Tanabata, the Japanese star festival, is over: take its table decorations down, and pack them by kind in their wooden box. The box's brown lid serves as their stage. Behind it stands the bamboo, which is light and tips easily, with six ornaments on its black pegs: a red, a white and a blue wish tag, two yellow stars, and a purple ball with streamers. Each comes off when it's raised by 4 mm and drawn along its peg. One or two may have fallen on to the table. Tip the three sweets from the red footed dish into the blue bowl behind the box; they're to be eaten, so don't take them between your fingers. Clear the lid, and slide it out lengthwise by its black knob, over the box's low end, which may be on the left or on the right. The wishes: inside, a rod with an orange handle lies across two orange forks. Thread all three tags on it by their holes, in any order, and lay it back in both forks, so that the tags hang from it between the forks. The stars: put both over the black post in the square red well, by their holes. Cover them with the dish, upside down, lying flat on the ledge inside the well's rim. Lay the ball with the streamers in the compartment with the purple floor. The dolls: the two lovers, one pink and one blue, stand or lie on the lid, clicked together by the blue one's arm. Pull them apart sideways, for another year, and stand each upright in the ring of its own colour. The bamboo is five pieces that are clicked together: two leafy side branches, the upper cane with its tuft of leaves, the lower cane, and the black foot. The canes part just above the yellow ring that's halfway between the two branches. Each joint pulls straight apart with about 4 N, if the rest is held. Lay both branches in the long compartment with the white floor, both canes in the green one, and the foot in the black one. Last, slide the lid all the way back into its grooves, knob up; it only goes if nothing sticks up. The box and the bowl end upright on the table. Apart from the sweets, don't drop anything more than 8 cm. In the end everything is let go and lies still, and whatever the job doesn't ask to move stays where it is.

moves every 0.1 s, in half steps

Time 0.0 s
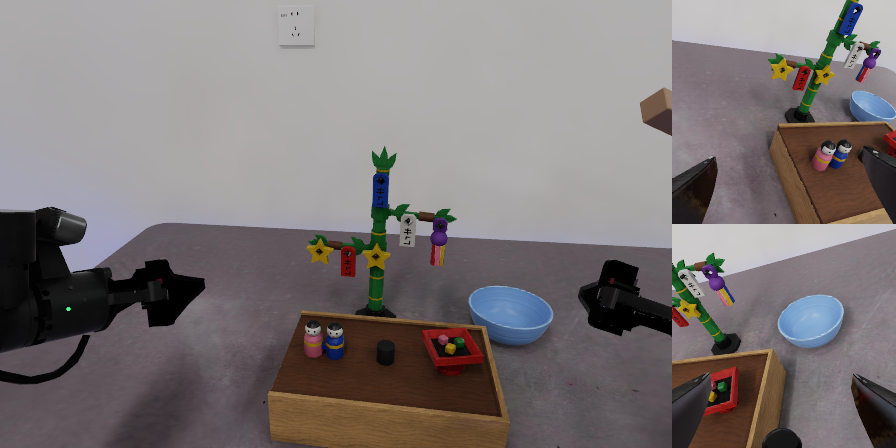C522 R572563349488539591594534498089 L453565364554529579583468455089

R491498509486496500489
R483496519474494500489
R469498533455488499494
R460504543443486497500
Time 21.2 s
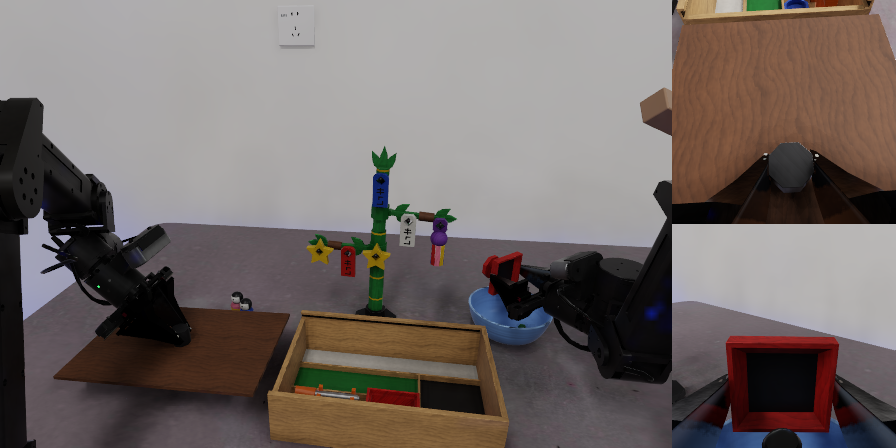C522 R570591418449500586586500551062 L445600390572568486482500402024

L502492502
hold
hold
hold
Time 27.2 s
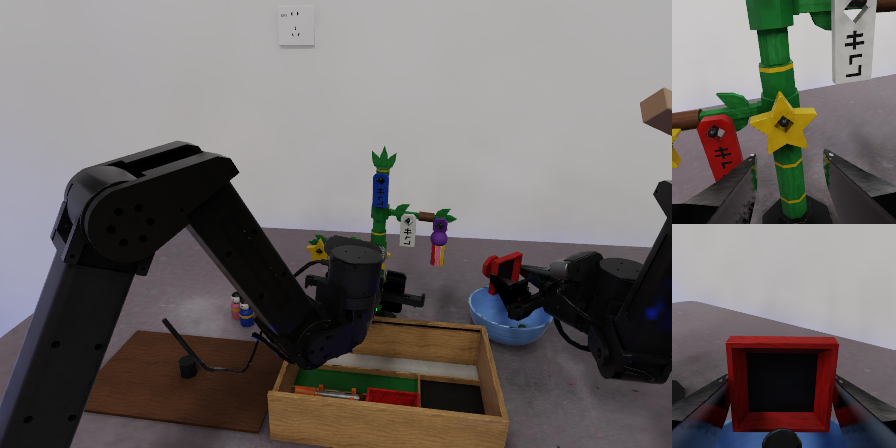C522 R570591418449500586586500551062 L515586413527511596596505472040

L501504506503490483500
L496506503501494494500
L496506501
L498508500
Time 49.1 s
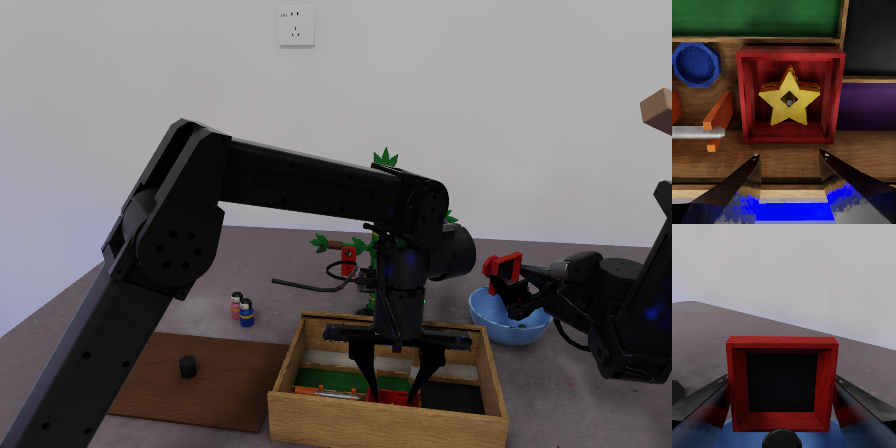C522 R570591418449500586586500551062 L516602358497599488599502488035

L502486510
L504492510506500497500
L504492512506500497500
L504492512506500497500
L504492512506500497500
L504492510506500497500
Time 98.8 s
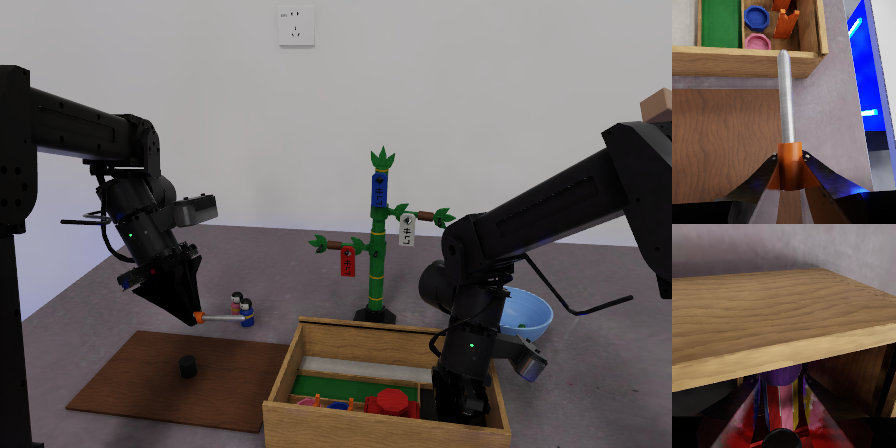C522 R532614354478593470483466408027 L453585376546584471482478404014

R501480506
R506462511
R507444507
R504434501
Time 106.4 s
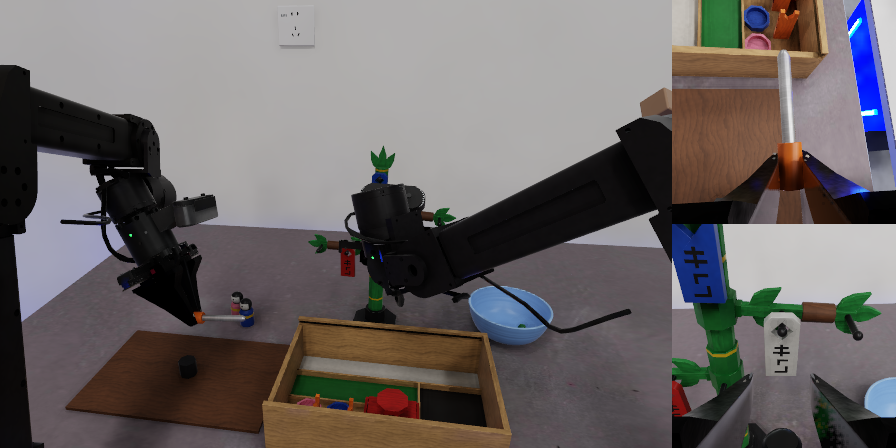C522 R526571410524527593597499475035 L453585376546584471482478404014

R501498504
R501496504
R503498504
hold
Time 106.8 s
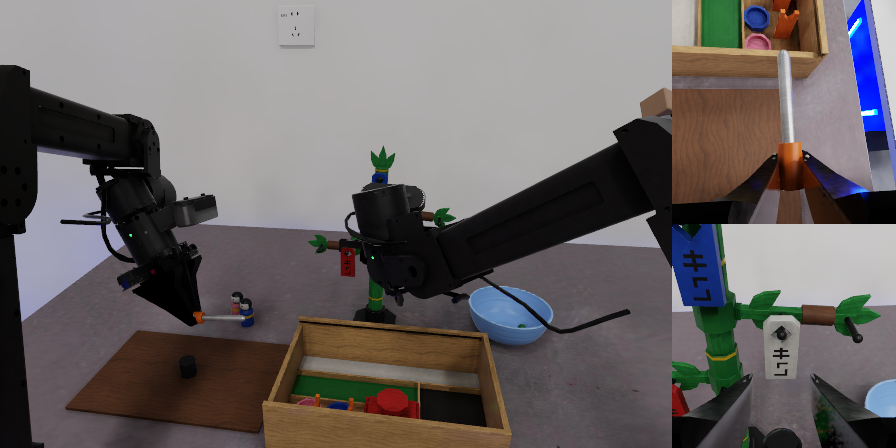C522 R527571410524526593597500475035 L453585376546584471482478404014

hold
hold
hold
R503506518
R508510537500498500500
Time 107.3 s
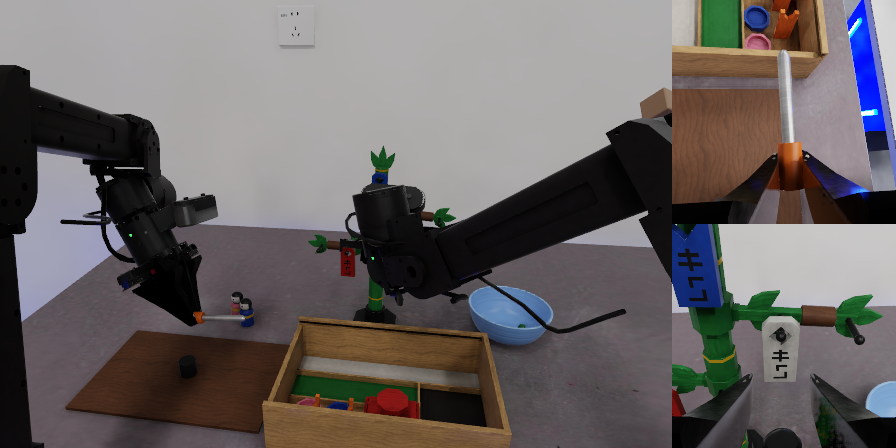C522 R527572412525526593597499474035 L453585376546584471482478404014

R506508539
R503502532
R497498517
R497498509
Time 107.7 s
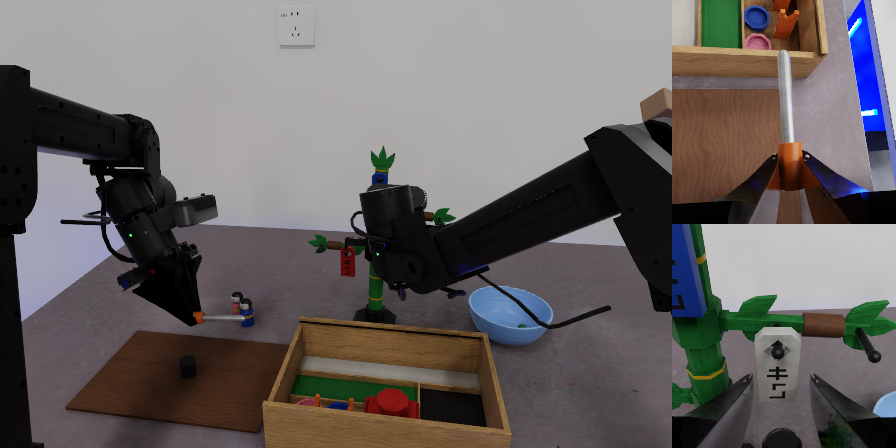C522 R529573417524526593597499475035 L453585376546584471482478404014

R495498505500496502478
R497498505500496502478
R496498503500498500488
R496498501500498500490
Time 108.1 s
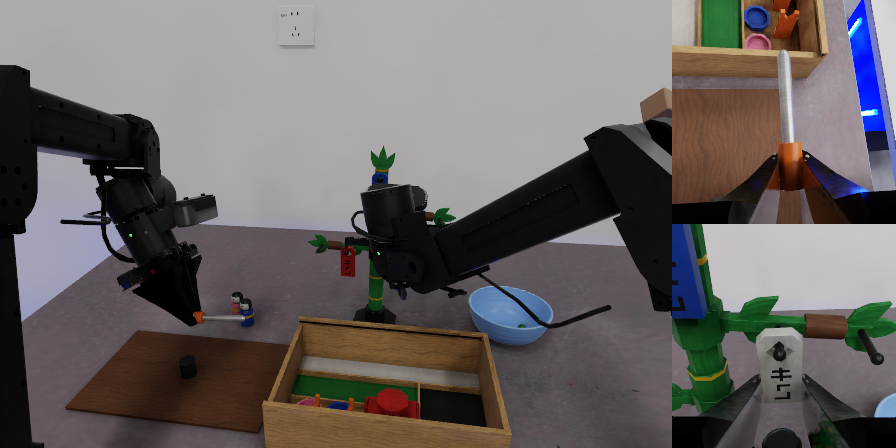C522 R529573418524526594597499476024 L453585376546584471482478404014

R496498501500498500490
R496498501500498502490
R496490501
R496484501
R498488500
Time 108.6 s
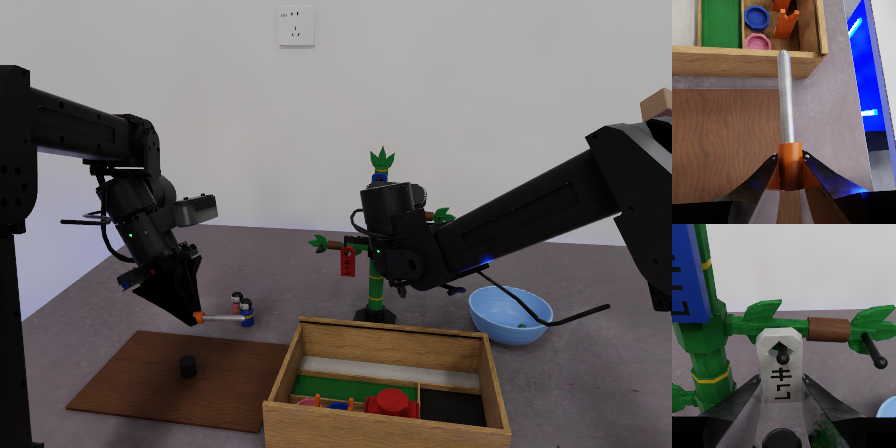C522 R528573418523527594597499476024 L453585376546584471482478404014

R500490500
R500492498
R500494498
R500494498
R500494498
R500494500
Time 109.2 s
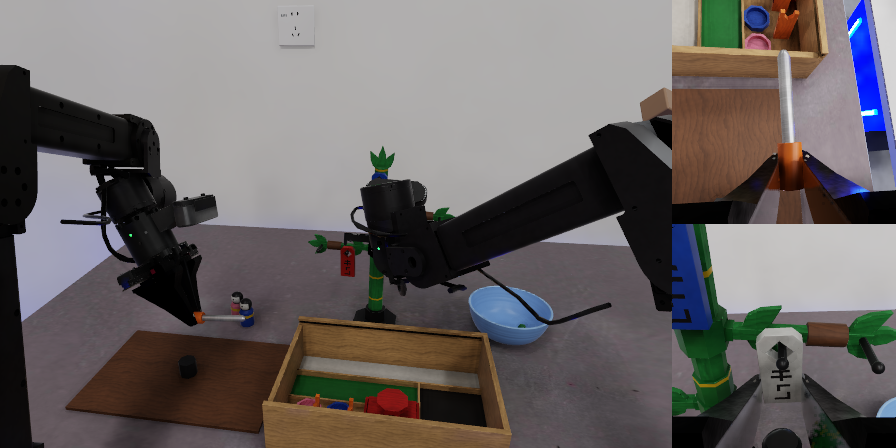C522 R528572418523526594597500476024 L453585376546584471482478404014

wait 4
R500502500
R502504500
R498504490
R497504480
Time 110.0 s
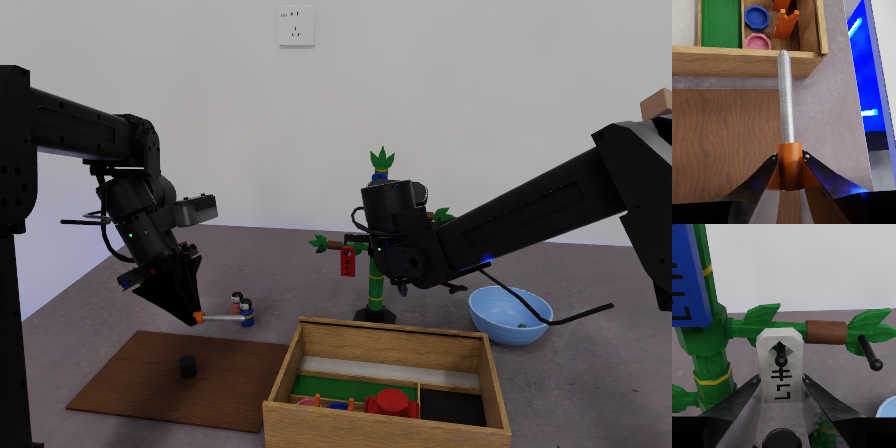C522 R528572417522527594597500477024 L453585376546584471482478404014

R494504475
R496502472
R498504472
R498502472
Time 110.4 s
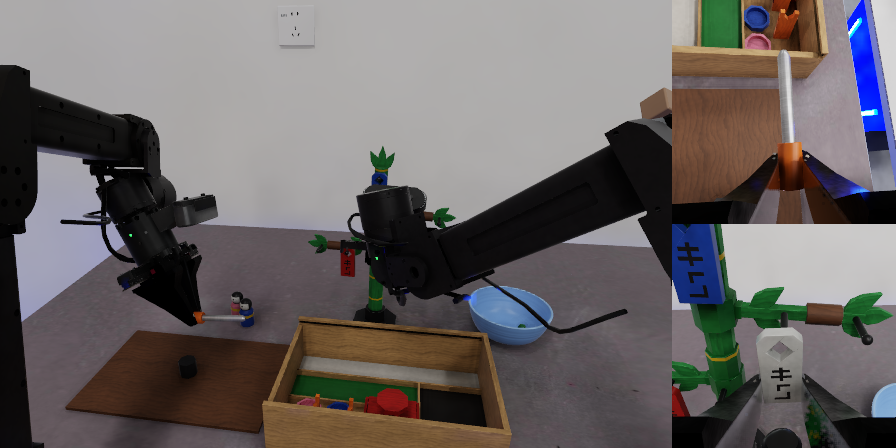C522 R526572412522527594597500478024 L453585376546584471482478404014

R480512477497490496490
R462522480493476495490
R433536486487454494490
R416544491483438493490
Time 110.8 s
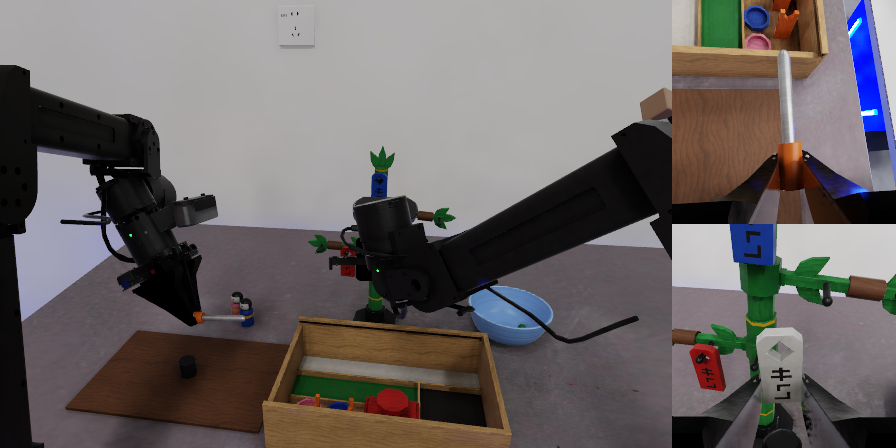C522 R518577408504532595600498497024 L453585376546584471482478404014

R406546483483430493490
R407548475484428490490
R409546462489426492490
R413546453489426494490
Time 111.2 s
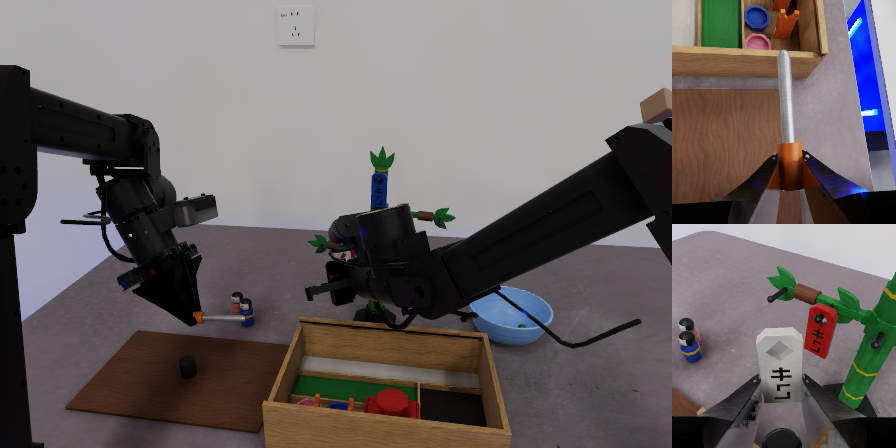C522 R501584403463541583591497542024 L453585376546584471482478404014

R417540440493426497490
R422534432496424499490
R431526422498424502490
R438520417499424506490
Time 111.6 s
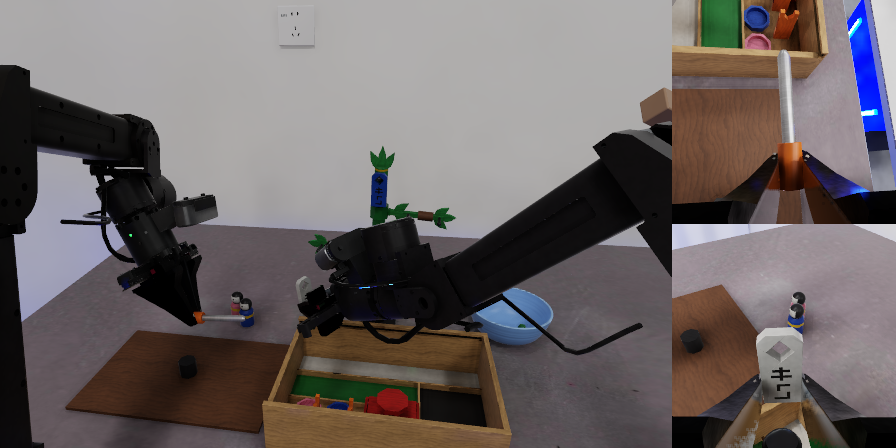C522 R488588392432543559566501575024 L453585376546584471482478404014

R449512411501428508490
R459508407502430510490
R462504425502444512490
R460506442502456510490
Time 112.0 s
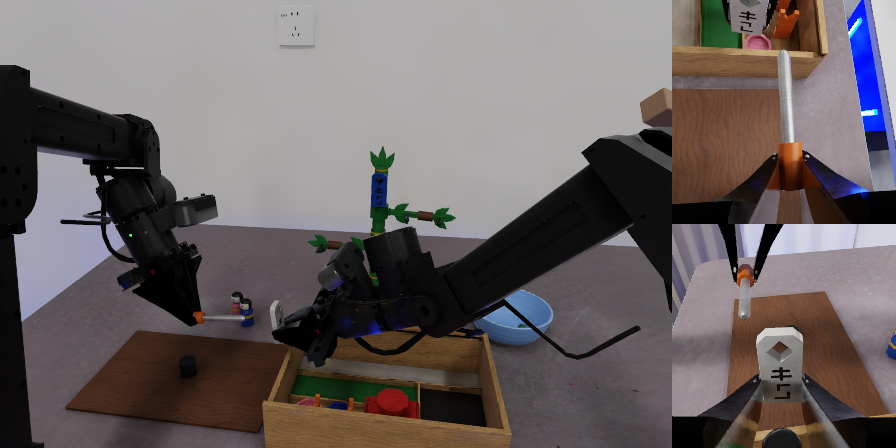C522 R479589375410537522526505596024 L453585376546584471482478404014

R459506470503474506490
R458502489503486504490
R477506498
R494508499
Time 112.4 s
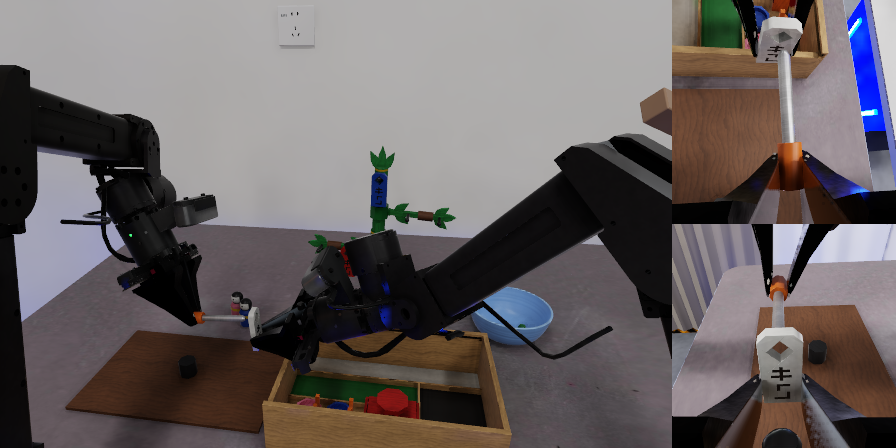C522 R473589373407535515518505598024 L453585376546584471482478404014

R500506500
R500506500
R500508500
R500508500
R500504500
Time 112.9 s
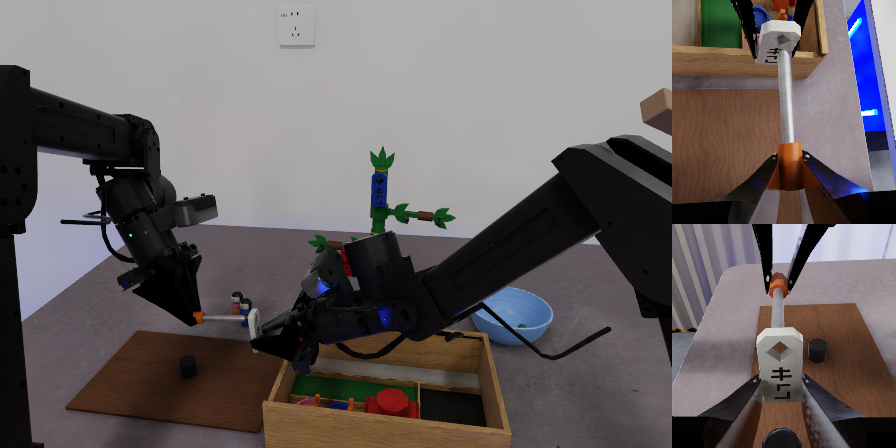C522 R473589373408535515518505598024 L453585376546584471482478404014

hold
hold
R496500501500500498490
R494498501499500496490
R490500500499500494490
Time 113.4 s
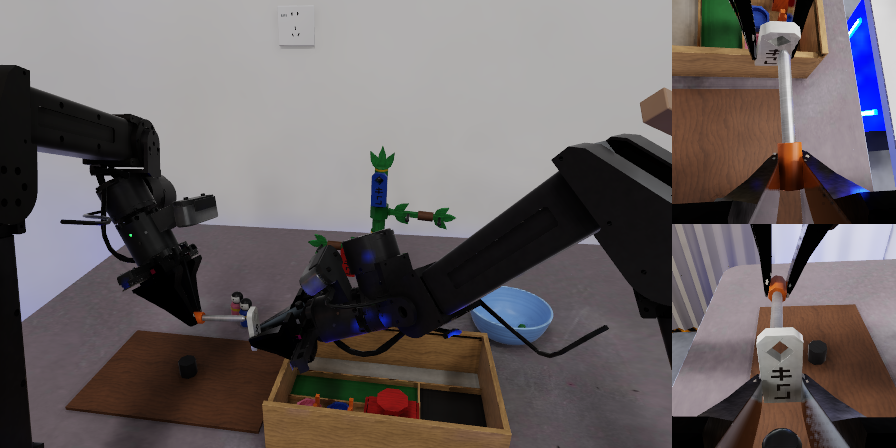C522 R472589373408536514517505598024 L453585376546584471482478404014

R488502500
R488504500
R488506502
R482506503
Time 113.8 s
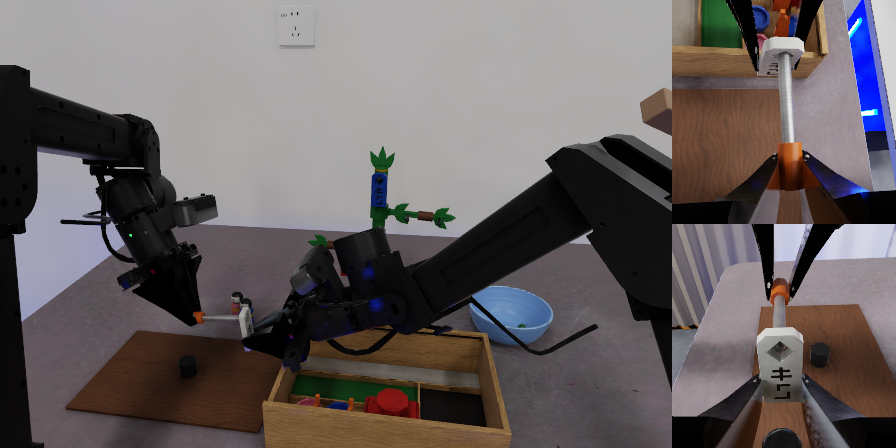C522 R470589373408537514517505598024 L453585376546584471482478404014

R474504504
R468502505
R466504505
R467504507
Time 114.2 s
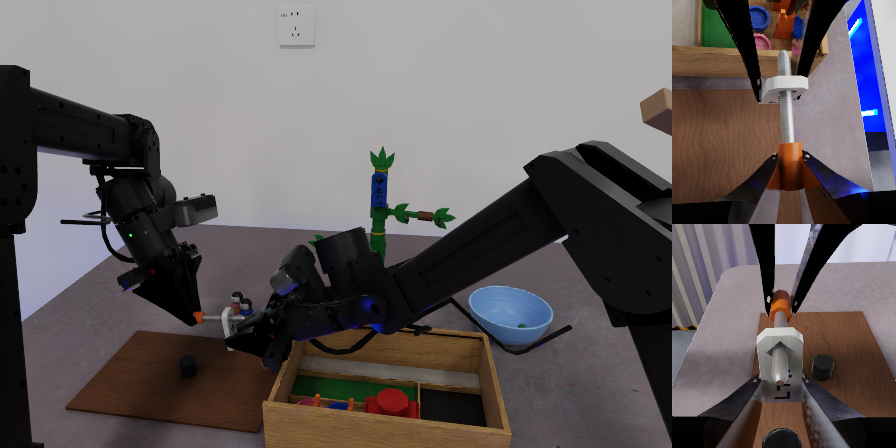C522 R464590374408537514516504599024 L453585376546584472482478404014

R467504507
R481504505
R494504503
hold
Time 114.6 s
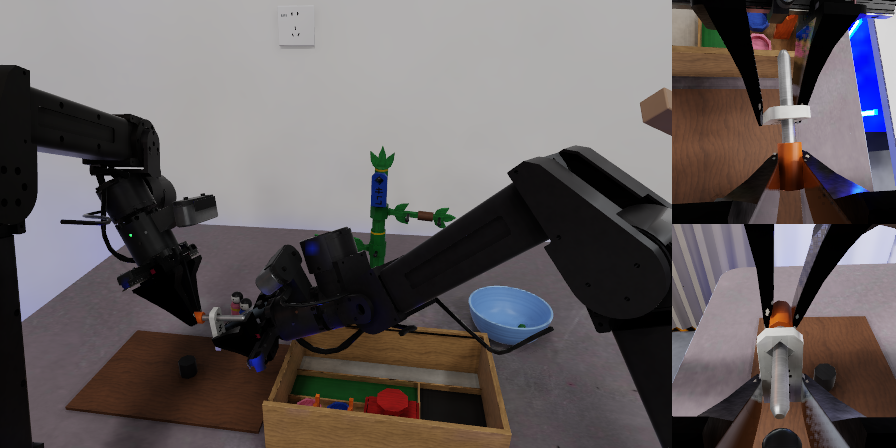C522 R461590375408537514517504599024 L453585376546584472482478404014

hold
hold
hold
hold
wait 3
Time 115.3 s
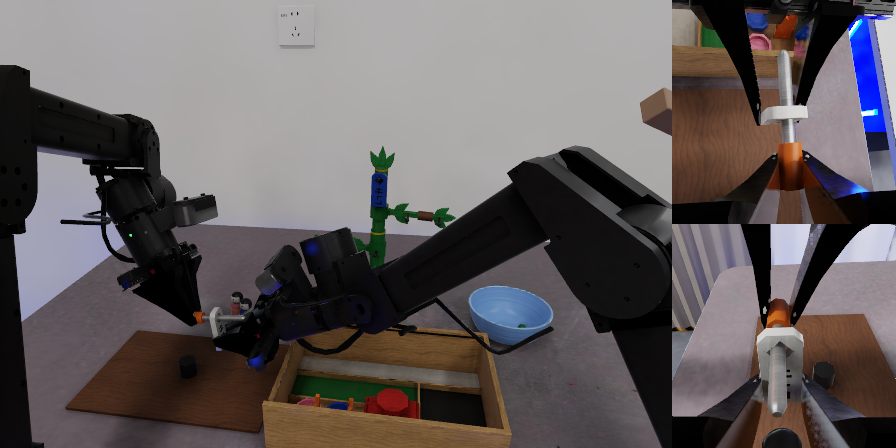C522 R461590375408537514517505598024 L453585376546584472482478404014

R500500500500500500514
R500500500500500500511
R500500498500500500507
hold
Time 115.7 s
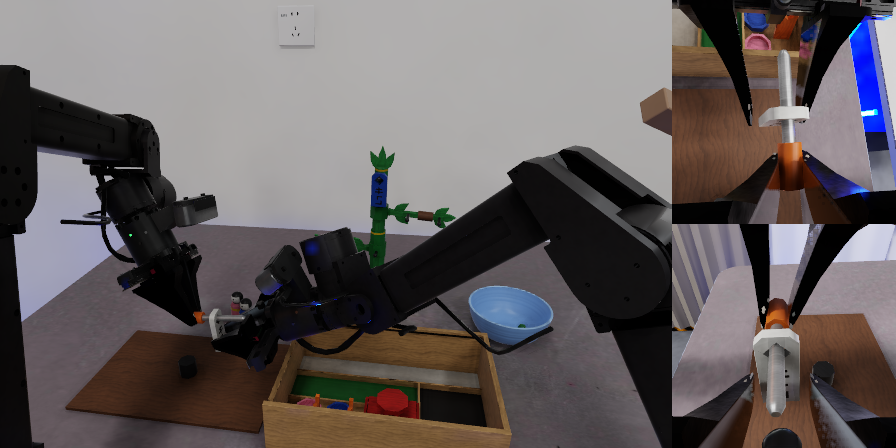C522 R461590375408538515518505598034 L453585376546584471482478404014

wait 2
R520494497
R538486494
R559482501502506498500
R570486507501514496500
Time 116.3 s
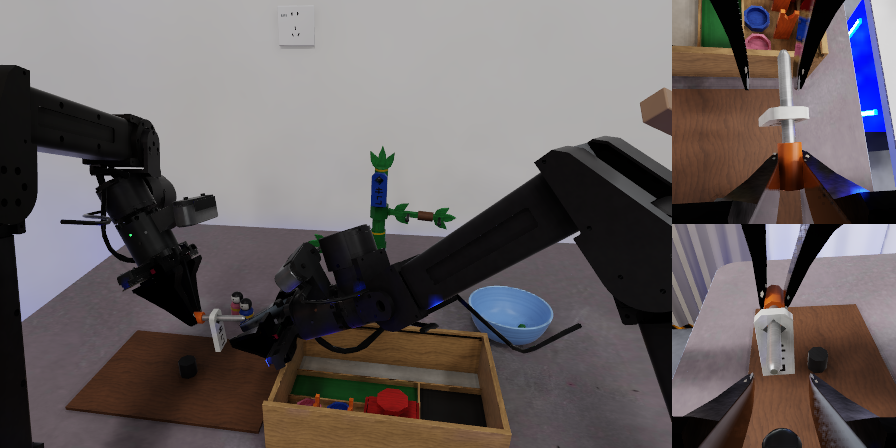C522 R469589374410539517521506598034 L453585376546584471482478404014

R562502531498536490500
R549510555498558486500
R551504563498570486500
R557498562500572488500
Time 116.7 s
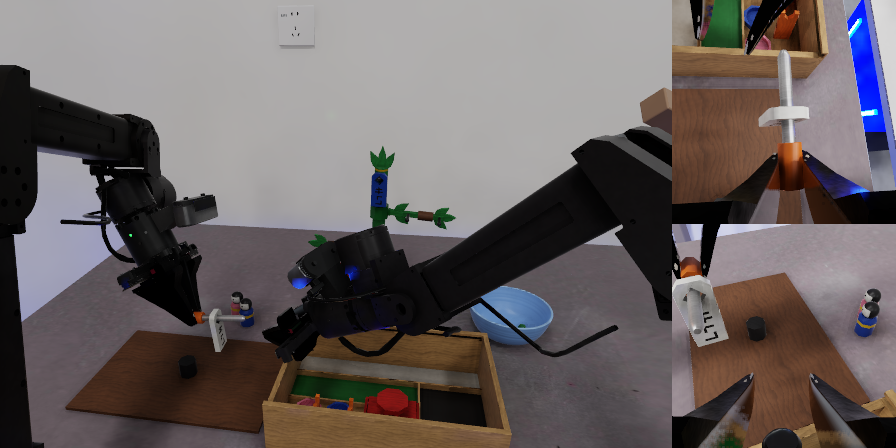C522 R479591383425548546554503584034 L453585376546584471482478404014

R564492561501574494500
R572490557503574495500
R565486566506574499500
R557482578510574500500
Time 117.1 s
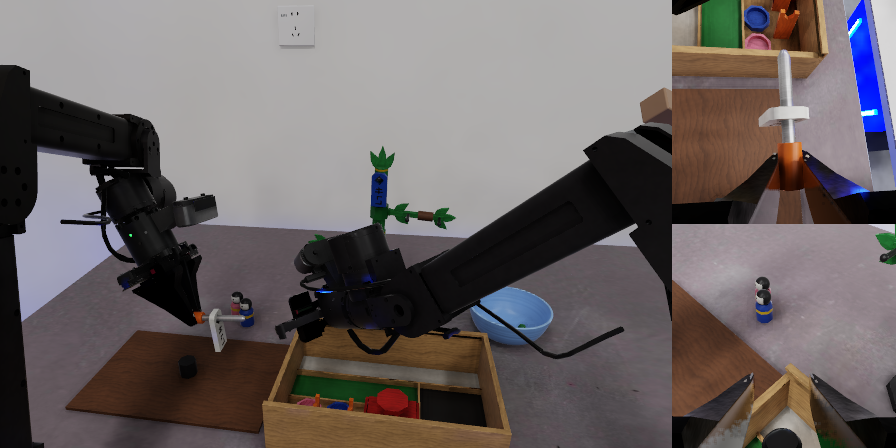C522 R490590395456548576586498551034 L453585376546584471482478404014

R548486585512574502500
R546494584512574502500
R544494574515572504500
R545492564517570503500
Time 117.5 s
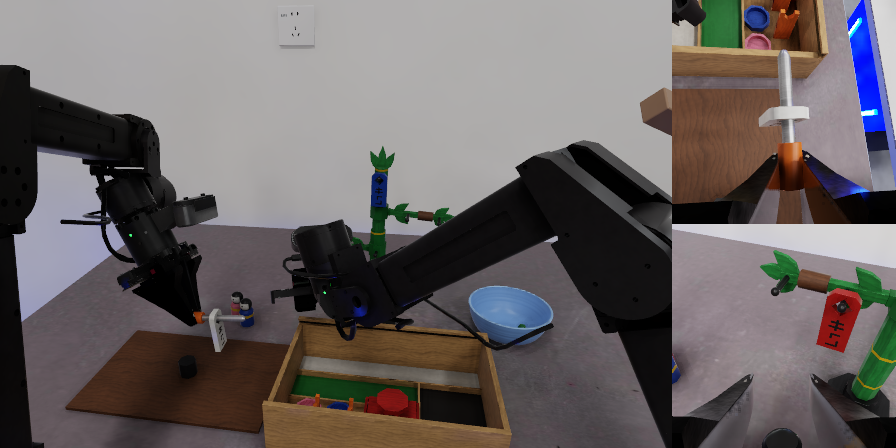C522 R497589410494540591600496508034 L453585376546584471482478404014

R542492544517560503500
R537492530517550503500
R529494518512536502500
R522494511511528502500
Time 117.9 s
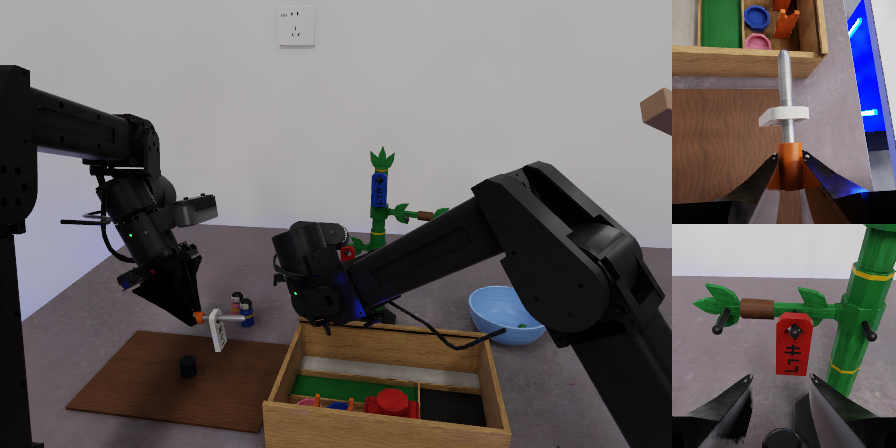C522 R501588416519532593598498481034 L453585376546584471482478404014

R513496504506516501500
R506500501502508500500
hold
hold
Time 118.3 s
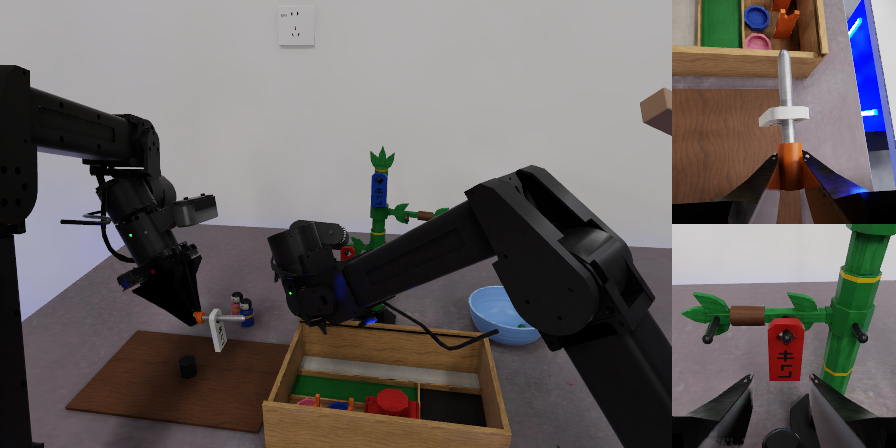C522 R503587417524530592597499475034 L453585376546584471482478404014

R504500499
hold
hold
hold
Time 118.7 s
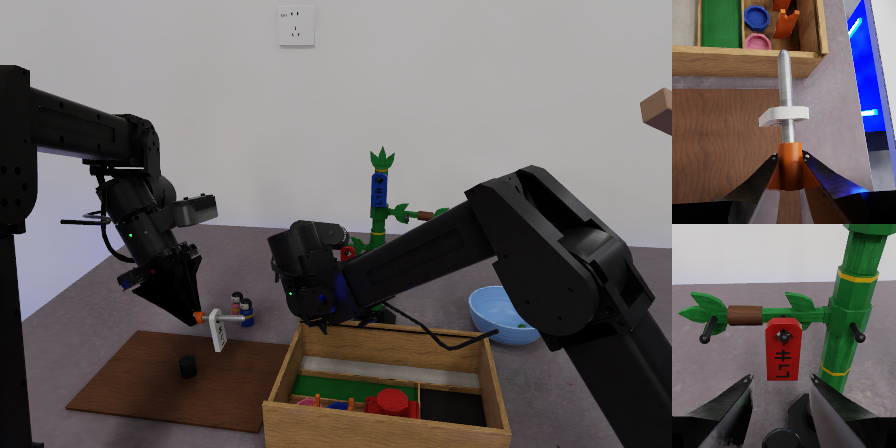C522 R503587417525530592597499474034 L453585376546584471482478404014

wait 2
R505506519502498500500
R510512537504498499500
R510512539
R509506531
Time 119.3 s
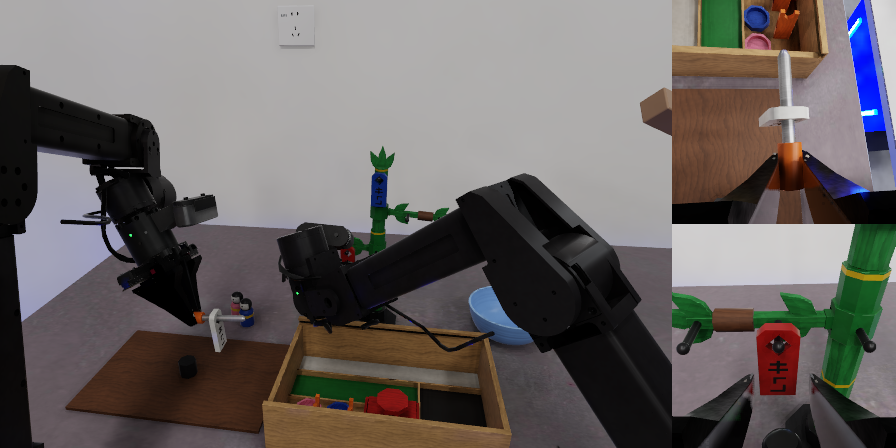C522 R505590422526528592596499473034 L453585376546584471482478404014

R499500516
R497500509
R499500504500496500479
R499500504500496500479
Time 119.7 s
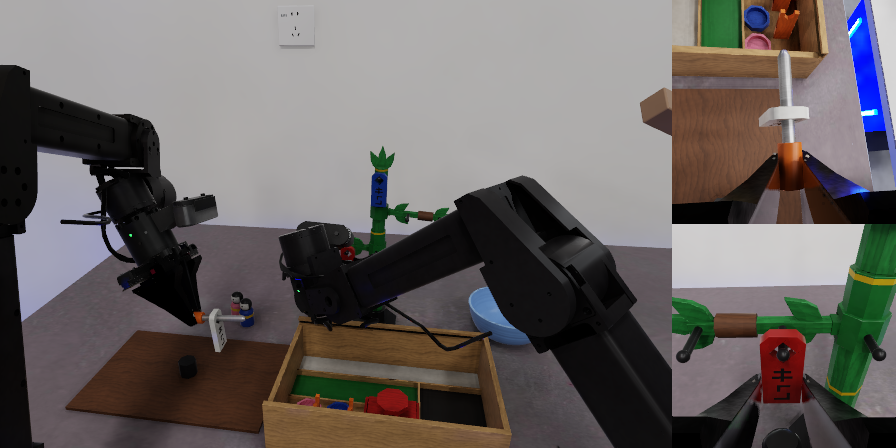C522 R505590423525528593597499474024 L453585376546584471482478404014

R501500504500498500488
R500500502500498500490
R500500500500500500490
R500500500500500500490
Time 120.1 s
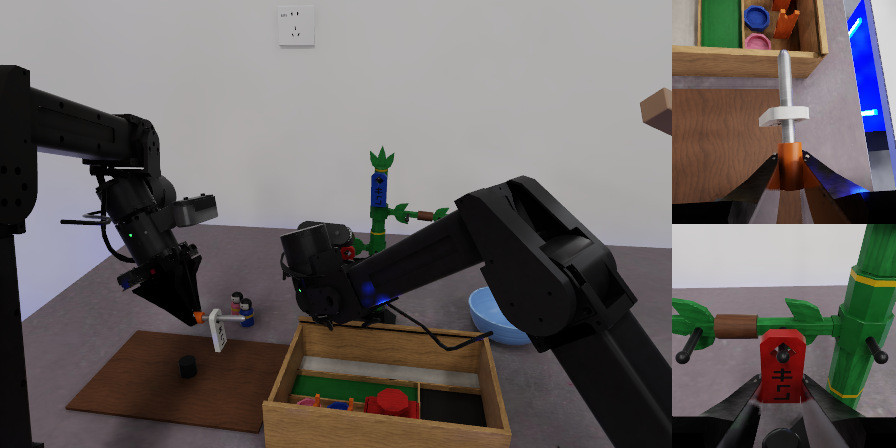C522 R505590424524528593597499475023 L453585376546584471482478404014

R500494500
R500488500
R500488500
R500490500
R500488500
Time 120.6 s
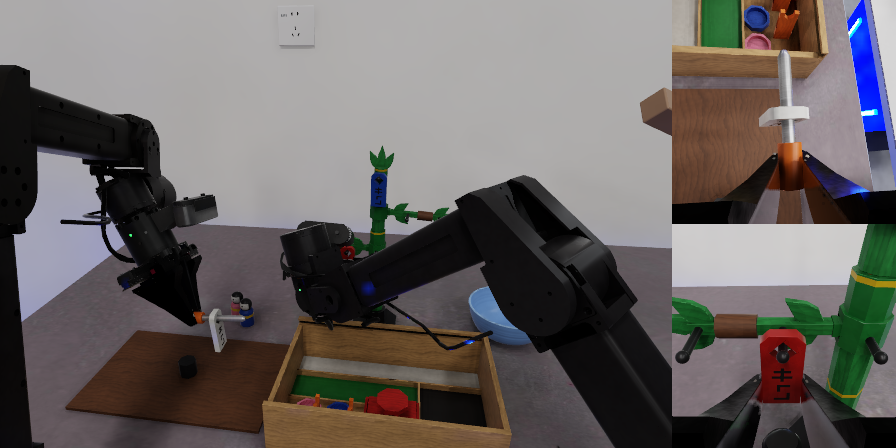C522 R505590424524528593597499475023 L453585376546584471482478404014

R500490500
R500490500
R500490500
R500490500
R500494500
hold
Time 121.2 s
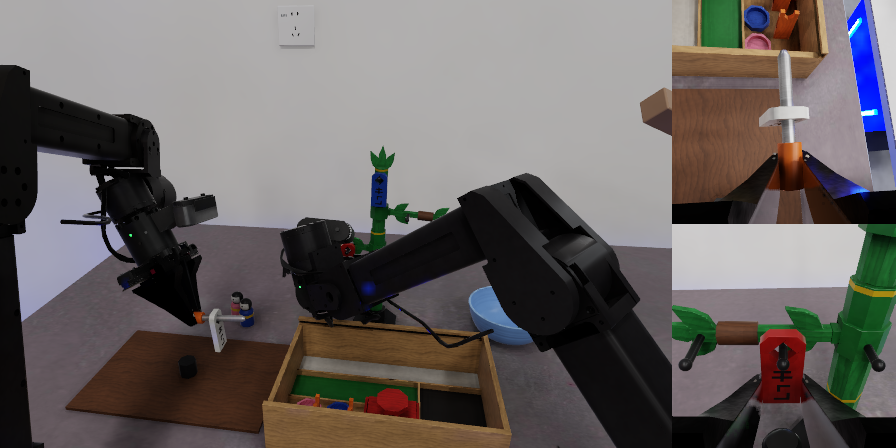C522 R505589424524528593597499475023 L453585376546584471482478404014

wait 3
R500502500
R496502490
R495502481
R494502473
R491500471
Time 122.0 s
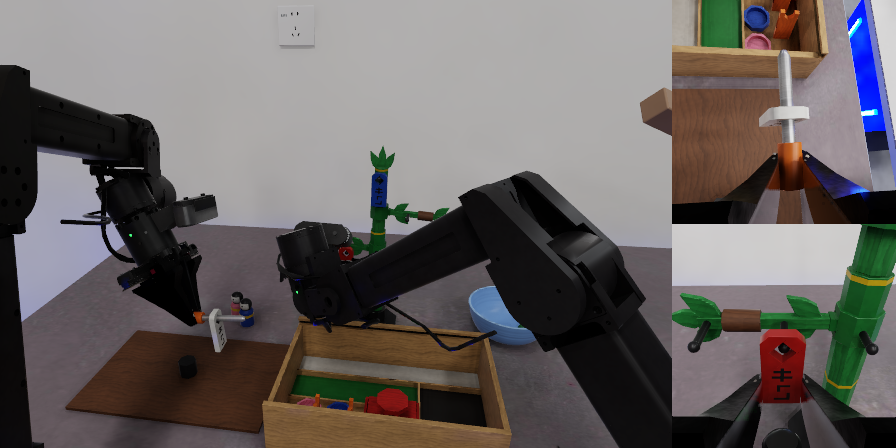C522 R504589420524528593597498475023 L453585376546584471482478404014

R494500473
R493500471
R488504476496488501490
R480506479489474498490
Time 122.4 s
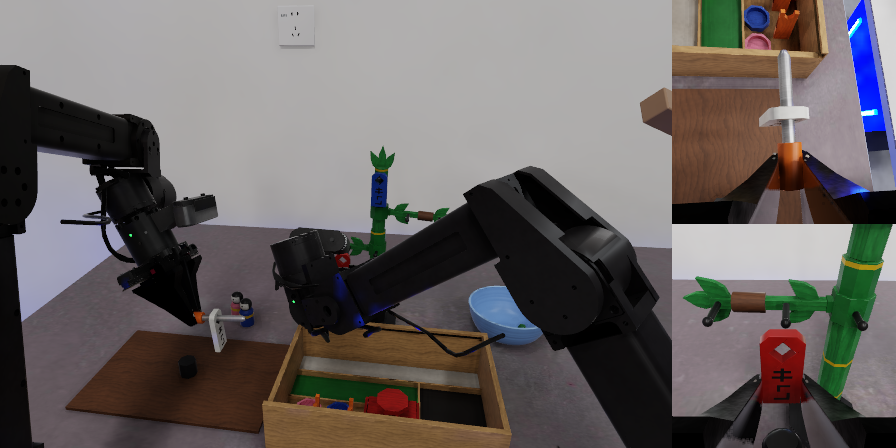C522 R503589415522529593597498477023 L453585376546584471482478404014

R467508485483452495490
R460510488479438493490
R458510480481430493490
R456508467483426493490
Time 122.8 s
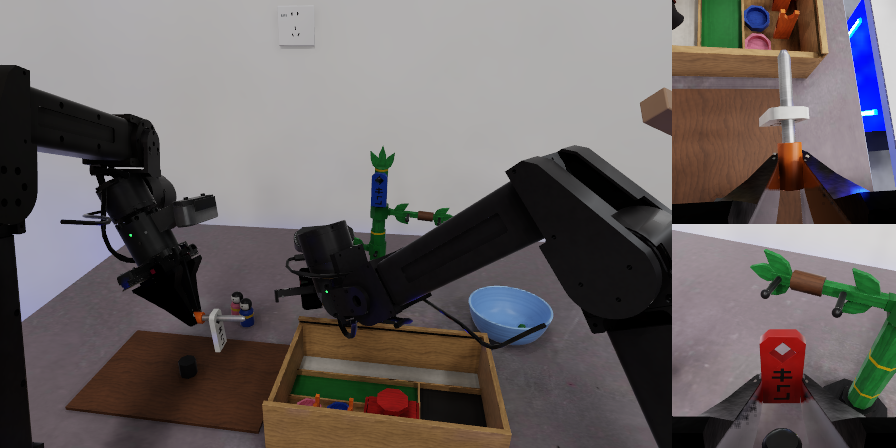C522 R496591411486542589598495518023 L453585376546584471482478404014

R454504451487422494490
R456498442489422498490
R462490429494422501490
R467486418496422503490
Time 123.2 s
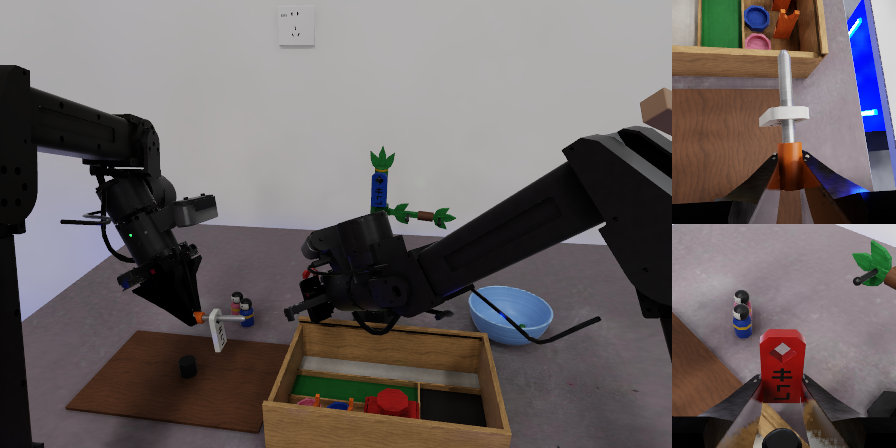C522 R490589400447548570579497562023 L453585376546584471482478404014

R469484408501422506490
R470484400506422509490
R461494399508424513490
R455500400508428515490
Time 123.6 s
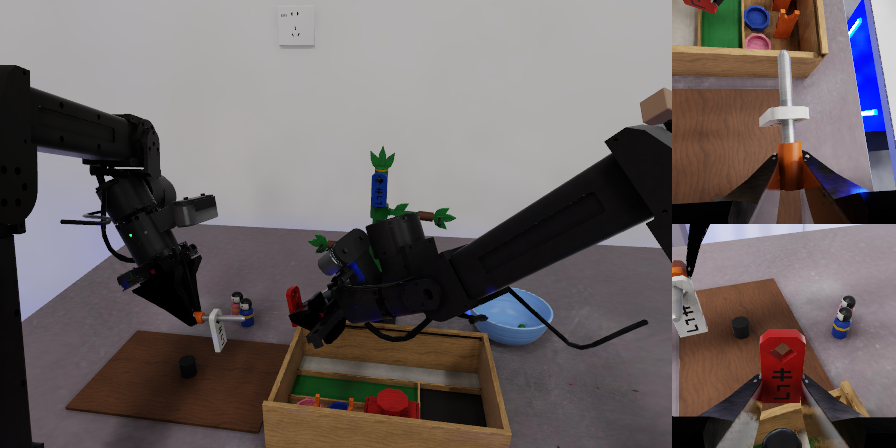C522 R484588382418543538542501591023 L453585376546584471482478404014

R450504419508442515490
R447508438508454513490
R450508466505472507490
R455502487503486506490
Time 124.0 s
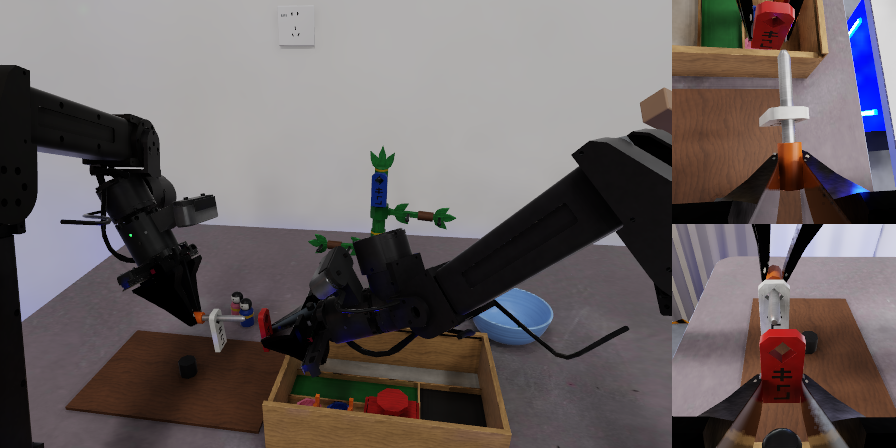C522 R476589373409537518519499598023 L453585376546584471482478404014

R473500496503494504490
R489504498
R498502498
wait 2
R496502499498500500490
R492502499
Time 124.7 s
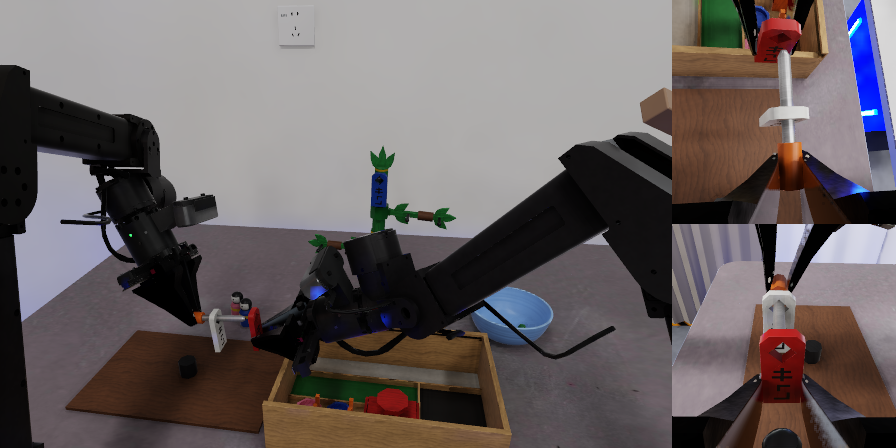C522 R473589373408536517518499598023 L453585376546584471482478404014

R488502500496500499490
R486502500
R486504500
R486506500
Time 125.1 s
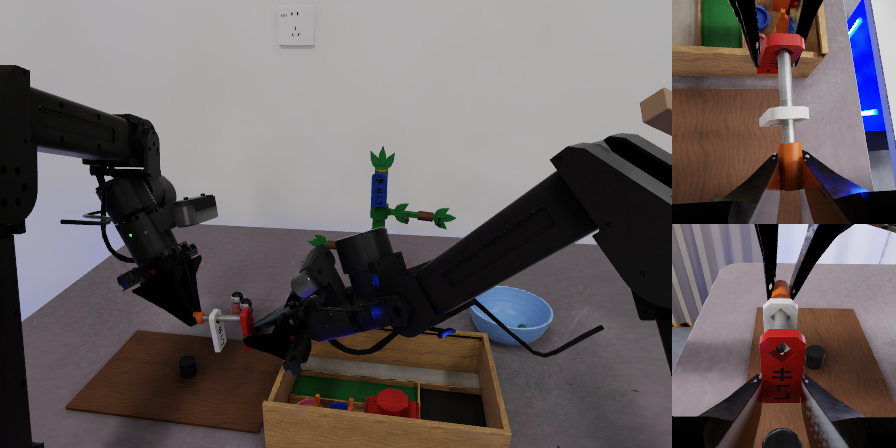C522 R470589373408536516517500599023 L453585376546584471482478404014

R478504504
R473502506
R469504507
R467504507
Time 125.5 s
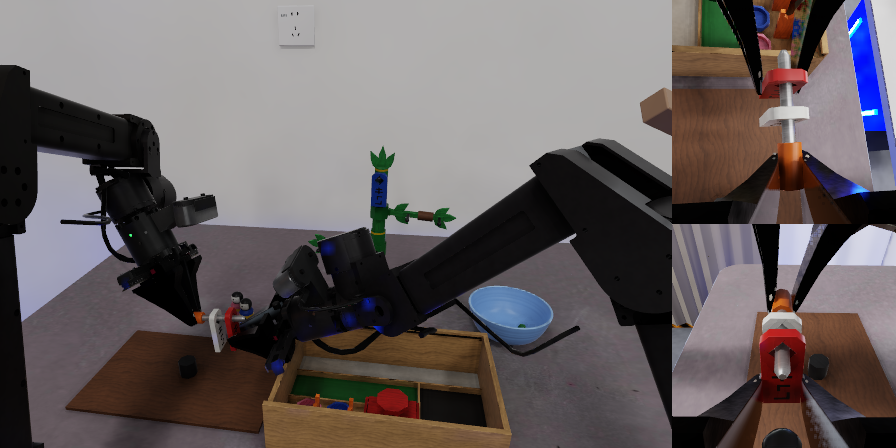C522 R465589374408537516517500599023 L453585376546584472482478404014

R479504505
R492502503
hold
hold
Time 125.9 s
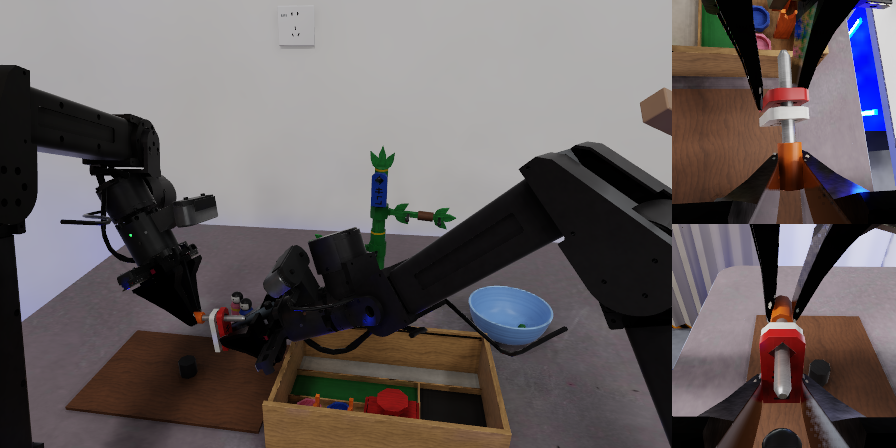C522 R463589374408537516517500599023 L453585376546584472482478404014

R500502500500500500514
R500502502500500500511
R500502500500500500507
hold
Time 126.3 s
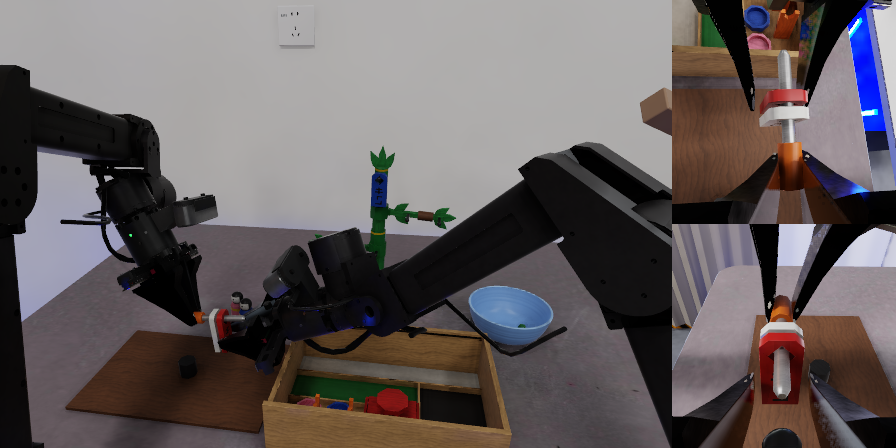C522 R463589374408537516517500599034 L453585376546584472482478404014

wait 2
R520496497
R539488494
R564478492500506498500
R577472490502512498500
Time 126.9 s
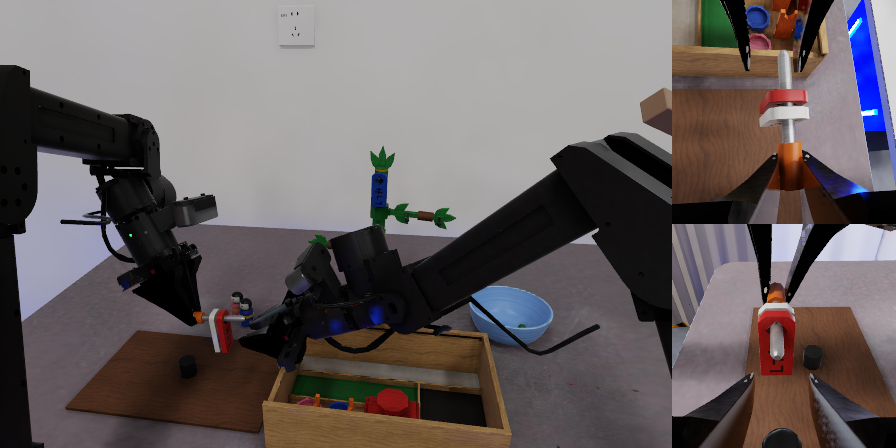C522 R472588373409538519521501598034 L453585376546584472482478404014

R583464501499534492500
R585456515498556488500
R570456547498568488500
R558468572496572490500
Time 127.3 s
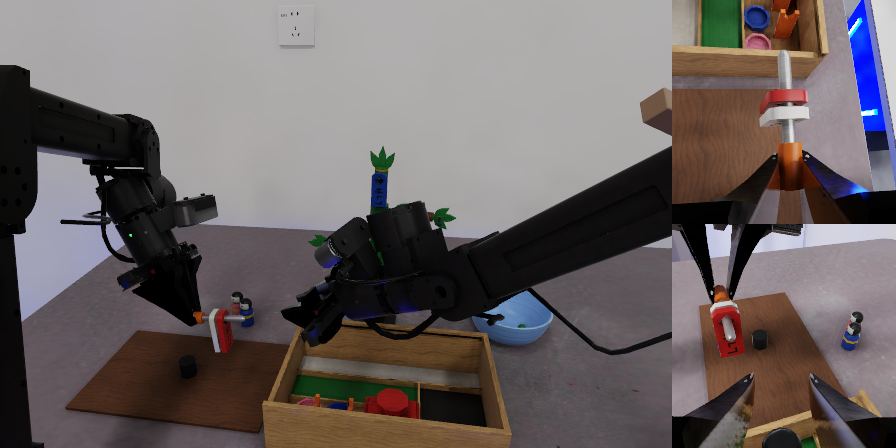C522 R486580379424543548553498585034 L453585376546584471482478404014

R551474591497574494500
R548464600500574498500
R550458595504574501500
R556462586504574501500
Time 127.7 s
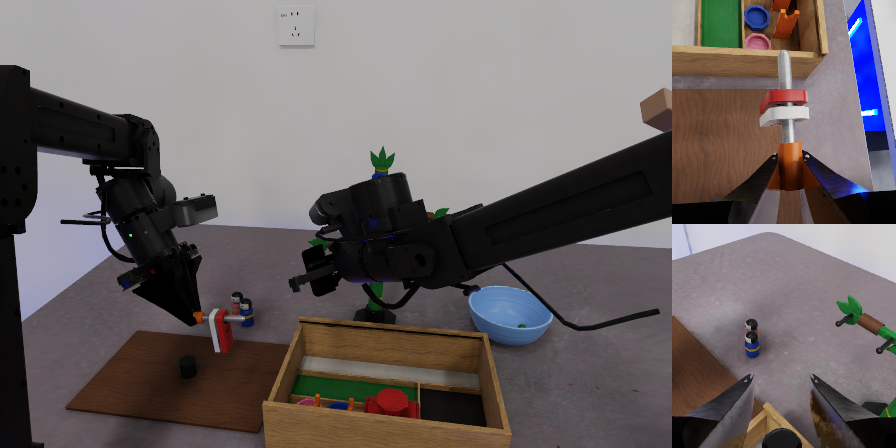C522 R494573397455543578586496552034 L453585376546584471482478404014

R560456573507574503500
R565452566509572507500
R569450552511570508500
R569450539513568508500
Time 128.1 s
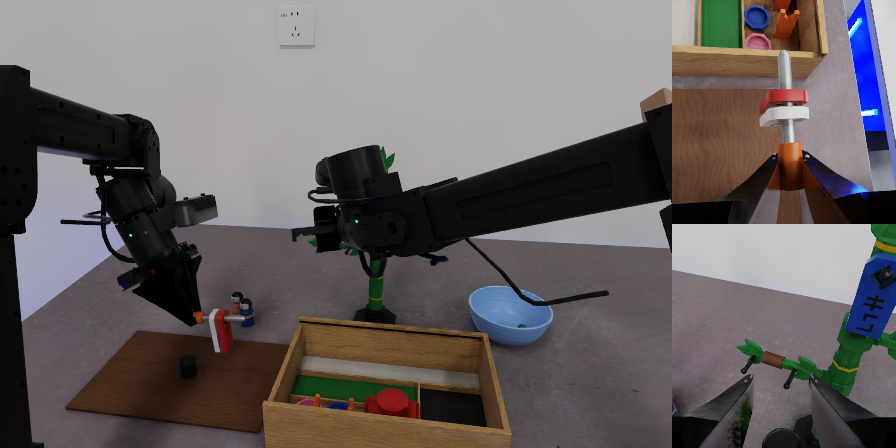C522 R505563410493535593600497508034 L453585376546584471482478404014

R561454525513558506500
R551462514513550506500
R540472508511536504500
R529478501509528503500
